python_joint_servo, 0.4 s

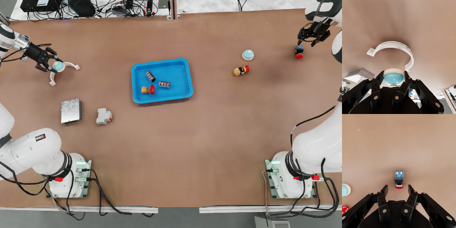R joints -8 34 -11 -97 9 130 -12, 651 -723 92, 1 1 -100, -18 -98 -1, 67. L joints 27 38 -3 -95 -26 107 -38, 560 678 78, -14 -57 -81, 98 -22 -1, 67. Camera -144 -28 1029, 38 5 -92, 0 -100 -6
right.servo_j([-0.143, 0.596, -0.191, -1.690, 0.154, 2.277, -0.206])
right.gripper.move(0.067)
left.servo_j([0.480, 0.656, -0.045, -1.663, -0.457, 1.861, -0.663])
left.gripper.move(0.067)

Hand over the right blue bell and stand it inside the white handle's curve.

right.servo_j([-0.134, 0.608, -0.204, -1.667, 0.147, 2.251, -0.163])
left.servo_j([0.501, 0.692, -0.050, -1.632, -0.459, 1.835, -0.617])
left.gripper.move(0.026)
